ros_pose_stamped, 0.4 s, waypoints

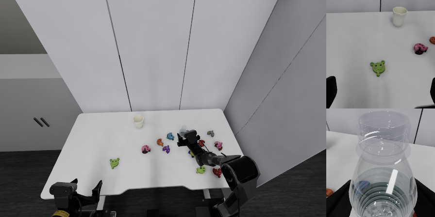R 407 -176 132, 90 30 -31, 32 -95 0, 61. L 109 279 247, 87 -12 -49, -12 -99 3, 100. Camera -81 -15 880, 69 -4 -72, -5 -100 1
right_pose: {position: {x: 0.4065, y: -0.1759, z: 0.1315}, orientation: {x: -0.800, y: -0.131, z: -0.577, w: 0.096}}
right_gripper: {position: 0.0613}
left_pose: {position: {x: 0.1092, y: 0.2794, z: 0.2472}, orientation: {x: 0.861, y: -0.044, z: 0.505, w: 0.041}}
left_gripper: {position: 0.0998}

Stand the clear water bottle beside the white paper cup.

right_pose: {position: {x: 0.5050, y: -0.0622, z: 0.1383}, orientation: {x: -0.784, y: -0.189, z: -0.575, w: 0.135}}
right_gripper: {position: 0.0559}
